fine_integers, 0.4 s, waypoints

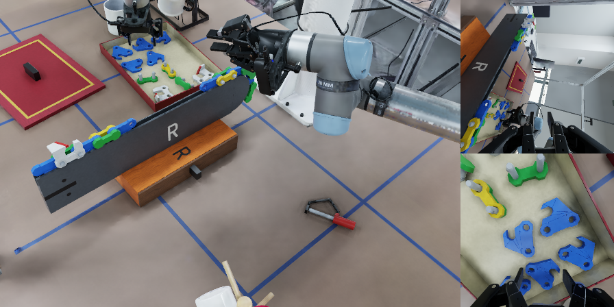R 289 -473 21, -11 -13 -98, 78 -63 0, 78. L 400 15 349, 39 -90 -21, 25 -12 96, 30. Camera 936 621 904, -47 -46 -75, -75 66 7
28920,-47311,2116,27609,13124,-2419,7773,39965,1480,34877,17118,5222,1654,3032

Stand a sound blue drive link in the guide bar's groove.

28841,-47375,1354,27616,13136,-2408,7765,37758,1901,35023,16943,5529,5456,3033
